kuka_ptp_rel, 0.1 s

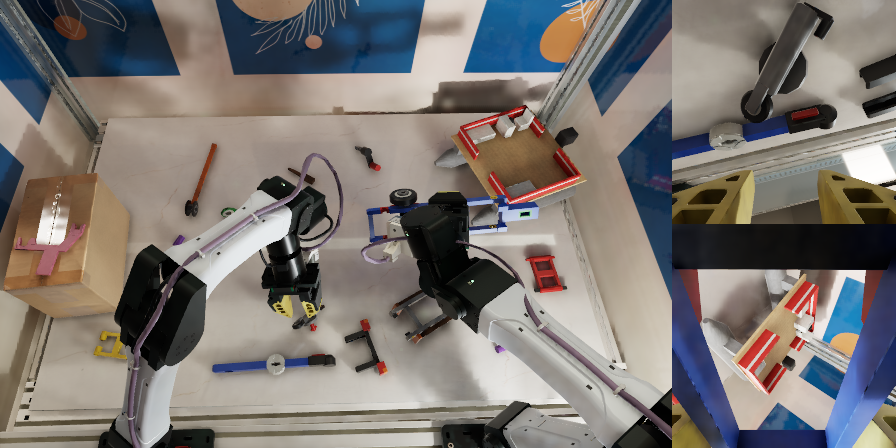R joints 33 74 55 -24 45 -74, 347 -218 211, 81 -30 -50, 55 12 83, 64. L joints -37 123 101 -88 25 -25, 225 48 91, -51 -15 -85, -6 -98 21, 31. Camera -37 -10 905, 48 -1 -88, -2 -100 0

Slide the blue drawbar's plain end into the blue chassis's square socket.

R: GRIP(22.8)
L: PTP_REL {A1 -1.15, A2 -0.81, A3 -1.32, A4 0.91, A5 -1.56, A6 2.46}
L: GRIP(31.2)
